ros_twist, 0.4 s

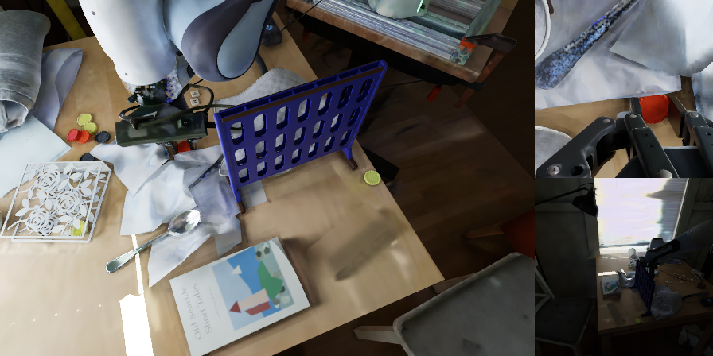R 712 -168 13, -1 0 -100, 69 -73 -1, 31. Camera 899 184 535, -38 -27 -88, -57 82 0

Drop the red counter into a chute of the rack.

twist: {linear: {x: -0.006, y: -0.006, z: 0.039}, angular: {x: 0.00, y: 0.00, z: 0.00}}
gripper: {position: 0.000}
